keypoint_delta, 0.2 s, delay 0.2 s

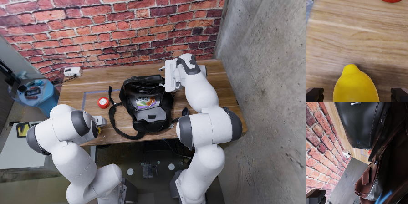R 31 866 696, -88 42 22, 0 47 -88, 78. L -452 1165 481, -5 98 17, 97 1 25, 78. Camera 1222, -2 86 51, 100 2 0

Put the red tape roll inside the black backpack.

R500500500500500500500500500 L505463627518504449503504500
